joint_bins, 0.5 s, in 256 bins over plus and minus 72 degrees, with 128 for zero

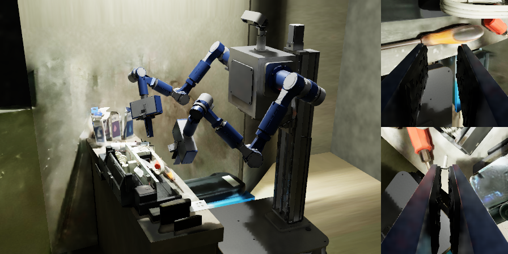R joints -50 89 90 -82 34 117 -24, 483 -148 119, 0 48 -88, 65 -67 -36, 4. L joints -120 -91 109 -106 -42 111 -43, 457 172 123, 8 -56 -82, -2 -83 56, 20. Camera 940 1678 841, -32 -88 -34, -94 34 0

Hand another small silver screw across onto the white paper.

104 157 143 114 127 119 176 1 129 111 121 149 118 107 137 59
